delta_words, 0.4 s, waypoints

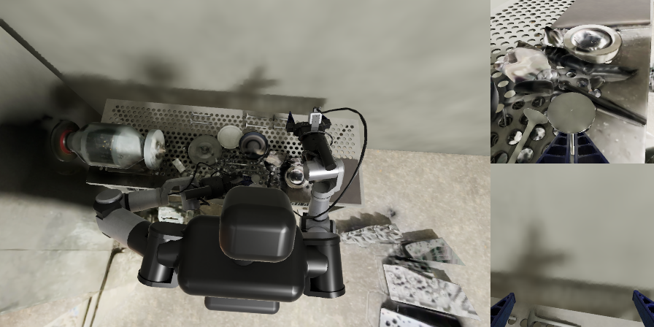R 244 892 491, -11 27 95, 99 1 12, 103. L 50 1038 247, 90 35 27, 29 0 -96, 5. Camera 1081, 1 96 29, 100 -1 0

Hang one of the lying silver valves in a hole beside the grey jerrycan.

L left 1 down 15 near 2 tipaway 0 close 5
